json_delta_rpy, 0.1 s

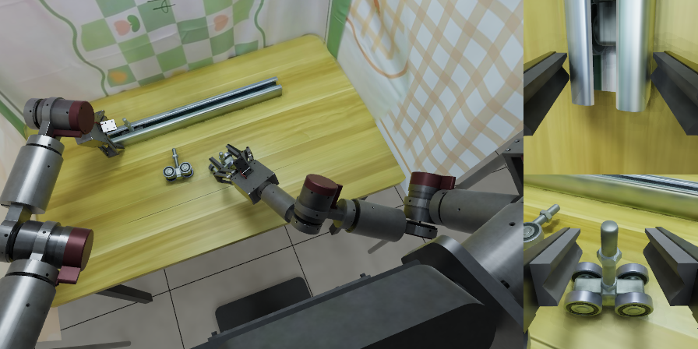R 463 -6 78, 83 31 -46, 36 -93 2, 46. L 652 266 28, 34 -16 -93, -94 -2 -34, 59. Camera 20 40 954, 37 -14 -92, -34 -94 0

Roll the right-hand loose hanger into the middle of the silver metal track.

{"right": {"position": {"x": -0.2, "y": -0.4, "z": 0.8}, "grip": 0.58}, "left": {"grip": 0.62}}
